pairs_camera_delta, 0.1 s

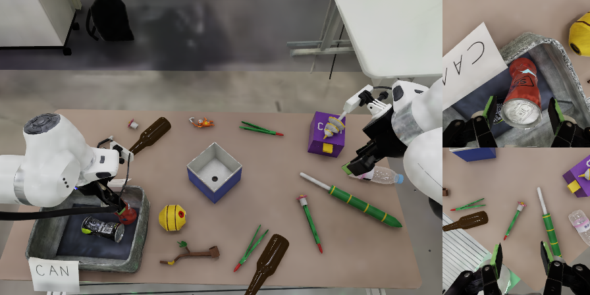R 304 32 722, -23 38 90, 70 -57 42, 57. L -303 158 885, 13 60 79, 79 42 -45, 74. Camera 952, 0 -51 -86

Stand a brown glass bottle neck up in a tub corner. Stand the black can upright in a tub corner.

R: position x=-18 y=+26 z=+8 rotation rx=+0.6 ry=-1.4 rz=-8.5 grip=+1 | L: position x=-1 y=-6 z=-8 grip=-1
